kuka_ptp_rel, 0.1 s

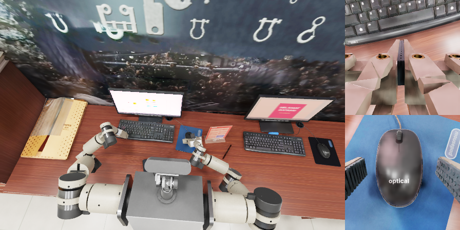R joints 149 -102 24 77 10 -86 -125, 486 -132 39, 56 13 -82, 23 -97 0, 75. L joints -134 -76 136 -121 -31 115 -46, 434 330 108, 24 -12 -96, -28 -96 5, 0. Camera -84 -19 1308, 52 2 -86, 7 -100 1

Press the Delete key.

R: PTP_REL {A1 0.75, A2 -0.33, A3 1.02, A4 3.39, A5 0.35, A6 -4.14, A7 -0.22}
R: GRIP(75.6)
L: PTP_REL {A1 0.17, A2 -1.44, A3 2.57, A4 1.22, A5 3.46, A6 -4.06, A7 2.12}
